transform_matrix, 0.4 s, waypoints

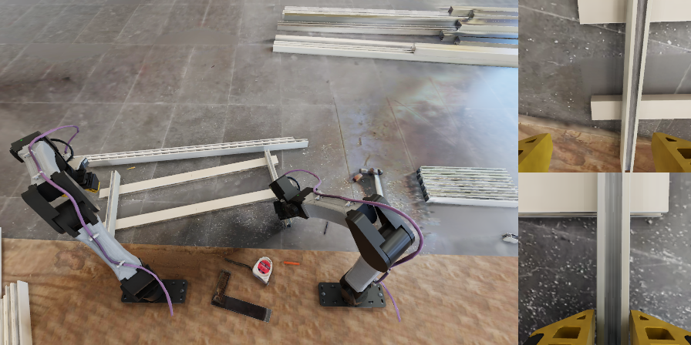R 284 -114 41, 41 10 -91, 24 -97 0, 18. L 293 591 141, 0 -1 -100, 23 -97 1, 62. Camera -156 -41 910, 57 3 -82, 2 -100 -2
right matrix: 0.882 0.241 0.405 0.284 0.220 -0.971 0.098 -0.114 0.417 0.003 -0.909 0.041; gripper: 0.018
left matrix: 0.973 0.233 -0.004 0.293 0.233 -0.972 -0.011 0.591 -0.007 0.010 -1.000 0.141; gripper: 0.062

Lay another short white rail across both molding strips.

right matrix: 0.882 0.242 0.405 0.283 0.221 -0.970 0.098 -0.114 0.417 0.003 -0.909 0.041; gripper: 0.060
left matrix: 0.973 0.233 -0.005 0.293 0.233 -0.973 -0.012 0.591 -0.008 0.011 -1.000 0.141
